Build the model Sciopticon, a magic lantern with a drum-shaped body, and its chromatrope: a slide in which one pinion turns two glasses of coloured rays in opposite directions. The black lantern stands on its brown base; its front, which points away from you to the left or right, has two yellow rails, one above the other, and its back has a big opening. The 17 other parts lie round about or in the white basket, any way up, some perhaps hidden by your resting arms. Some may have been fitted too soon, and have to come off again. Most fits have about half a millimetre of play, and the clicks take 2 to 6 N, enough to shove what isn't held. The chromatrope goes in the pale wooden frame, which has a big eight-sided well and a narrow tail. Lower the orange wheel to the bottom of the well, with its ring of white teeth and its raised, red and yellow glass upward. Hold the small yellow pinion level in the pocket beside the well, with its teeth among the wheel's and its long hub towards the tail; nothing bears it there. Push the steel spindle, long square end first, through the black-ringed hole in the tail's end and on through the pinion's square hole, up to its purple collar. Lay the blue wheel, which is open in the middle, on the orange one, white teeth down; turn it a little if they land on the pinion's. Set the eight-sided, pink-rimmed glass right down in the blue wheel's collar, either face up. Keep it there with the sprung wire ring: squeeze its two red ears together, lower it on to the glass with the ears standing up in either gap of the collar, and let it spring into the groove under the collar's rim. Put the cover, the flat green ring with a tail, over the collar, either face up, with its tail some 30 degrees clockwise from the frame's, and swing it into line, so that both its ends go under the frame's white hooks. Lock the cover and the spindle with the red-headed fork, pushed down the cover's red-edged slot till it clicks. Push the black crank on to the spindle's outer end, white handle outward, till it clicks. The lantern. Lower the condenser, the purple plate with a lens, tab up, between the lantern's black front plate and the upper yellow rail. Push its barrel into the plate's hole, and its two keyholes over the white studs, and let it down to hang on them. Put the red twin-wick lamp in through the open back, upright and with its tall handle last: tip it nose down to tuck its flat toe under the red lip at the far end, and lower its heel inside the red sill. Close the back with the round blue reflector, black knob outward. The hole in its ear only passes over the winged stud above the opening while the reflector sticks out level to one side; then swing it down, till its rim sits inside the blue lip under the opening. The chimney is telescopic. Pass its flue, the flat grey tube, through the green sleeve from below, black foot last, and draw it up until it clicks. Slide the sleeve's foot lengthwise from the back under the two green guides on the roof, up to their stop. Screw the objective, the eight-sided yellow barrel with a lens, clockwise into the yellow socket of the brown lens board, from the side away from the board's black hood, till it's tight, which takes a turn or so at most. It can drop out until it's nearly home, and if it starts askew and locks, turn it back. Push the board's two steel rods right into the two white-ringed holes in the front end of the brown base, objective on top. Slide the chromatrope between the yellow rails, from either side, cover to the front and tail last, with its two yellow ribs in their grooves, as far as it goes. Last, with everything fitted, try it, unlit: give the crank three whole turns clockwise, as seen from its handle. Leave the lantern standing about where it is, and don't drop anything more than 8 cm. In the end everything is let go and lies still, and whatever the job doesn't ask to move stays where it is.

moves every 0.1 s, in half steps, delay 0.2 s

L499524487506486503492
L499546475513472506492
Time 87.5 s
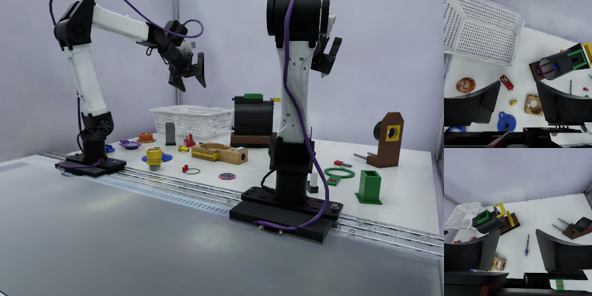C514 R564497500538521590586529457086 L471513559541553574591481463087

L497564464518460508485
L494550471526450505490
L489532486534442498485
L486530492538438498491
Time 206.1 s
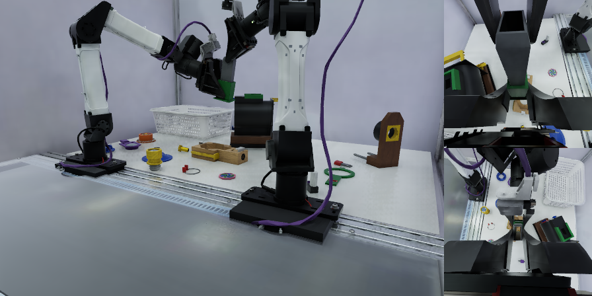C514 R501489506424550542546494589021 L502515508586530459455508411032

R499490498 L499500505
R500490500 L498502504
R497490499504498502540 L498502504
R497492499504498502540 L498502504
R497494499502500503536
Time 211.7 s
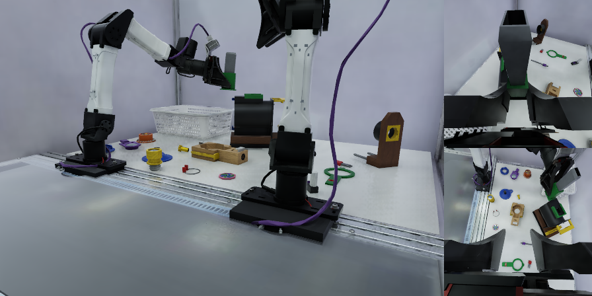C514 R524479486424547544546491588060 L506510550598516490491495401032

L515484526513492490490
L515490521511492491490
L513496518509492495490
L514502515509492495490
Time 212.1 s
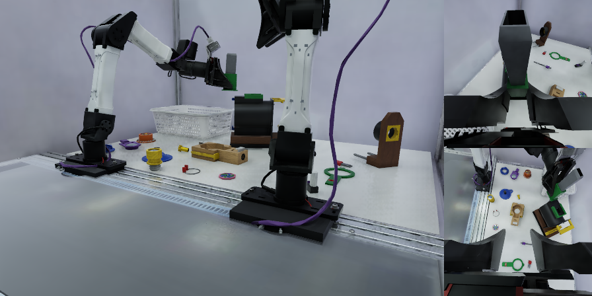C514 R524479486424547544546491588060 L508510552599513492493496400032

L513506511507494496490
L512506509507494496490
L510506508505494497490
L507504508503494498490
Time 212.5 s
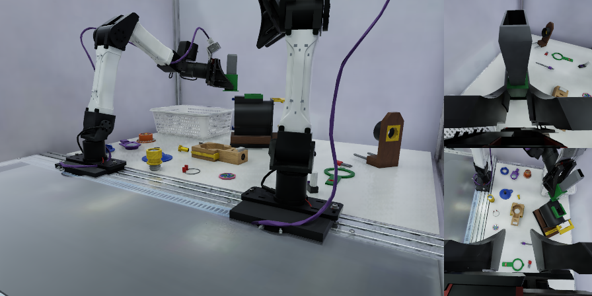C514 R524479486424547544546491588060 L509511554599512494494498400032

L506502506503494498490
L505502504504494500490
L505502504504494500490
L504502502
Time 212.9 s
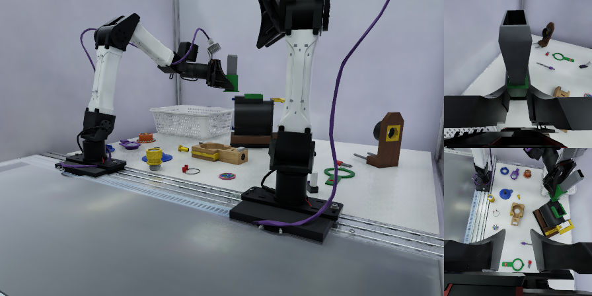C514 R524479486424547544546491588060 L509511555599511494494498400032

L504500500
hold
L501496502
L500496500
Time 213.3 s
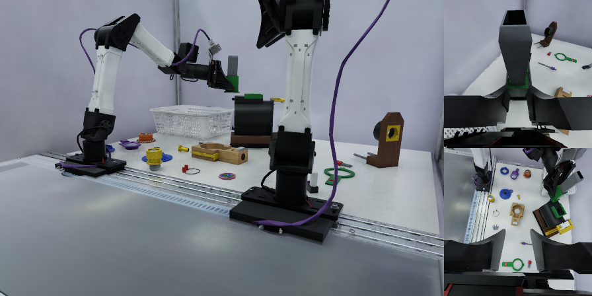C514 R524479486424547544546491588060 L509512555599512496497499400032

hold
hold
hold
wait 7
L503502498
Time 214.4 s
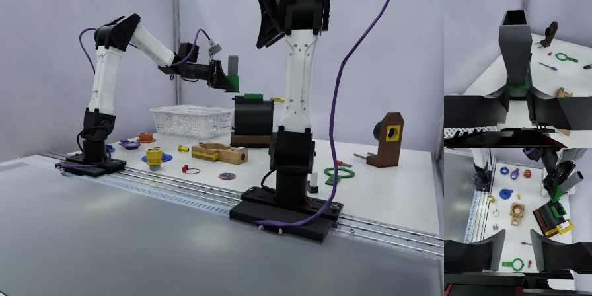C514 R524479486424547544546491588060 L510512555599512497497500400032

L507508496499502498490
L510512494
L512516493
L511518496
L511522498
L510524501
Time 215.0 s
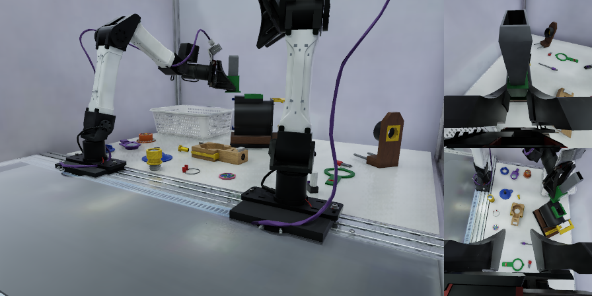C514 R524479486424547544546491588060 L511511554599510496496502400032

L511528503
L511528503494500501490
L508526502494500501490
L506522503494500501490
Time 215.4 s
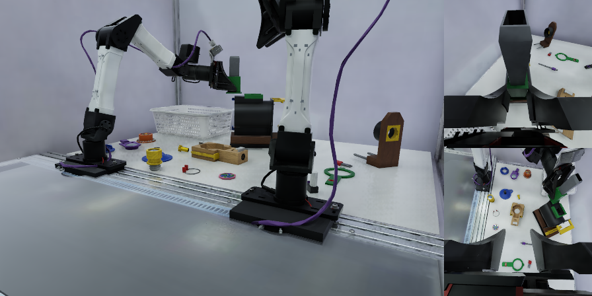C514 R524479486424547544546491588060 L512512554599510496495502400032

L504518502494500501490
L504516502494500501490
L503516501494500501490
L503516501492500502490
